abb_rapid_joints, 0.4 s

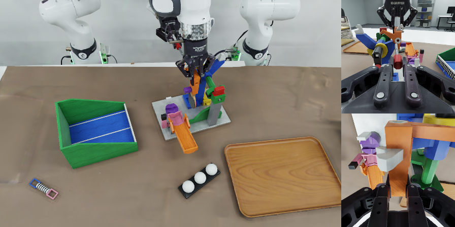R joints 29 6 23 -109 -13 126 -137, 405 73 208, 24 9 -97, -30 95 1, 23. L joints -8 -62 -89 -140 22 123 -110, 206 16 198, 95 25 -16, 25 -97 0, 18. Camera 1030 -45 896, -58 3 -82, 2 100 2
T_ROB_R: MoveAbsJ [29.2,5.6,22.9,-109.3,-13.4,126.3,-136.8], vmax, fine, tool0;
T_ROB_R: g_MoveTo 22.6;
T_ROB_L: MoveAbsJ [-7.5,-62.3,-89.2,-140.4,21.8,122.5,-109.7], vmax, fine, tool0;
T_ROB_L: g_MoveTo 18.5;

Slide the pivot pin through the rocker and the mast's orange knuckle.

T_ROB_R: MoveAbsJ [29.7,6.2,23.0,-109.0,-13.8,126.4,-136.1], vmax, fine, tool0;
T_ROB_R: g_MoveTo 0.0;
T_ROB_L: g_MoveTo 0.0;
